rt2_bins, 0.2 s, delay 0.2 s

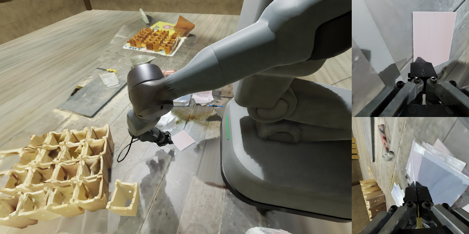R 307 -512 94, 75 36 -56, -50 -24 -83, 2. L 315 17 39, -40 -41 -82, -57 -58 58, 0. Camera 198 572 809, 12 -70 -70, -98 -17 0

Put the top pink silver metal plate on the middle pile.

0 128 129 127 127 128 128 208 128 127 128 128 128 129 255
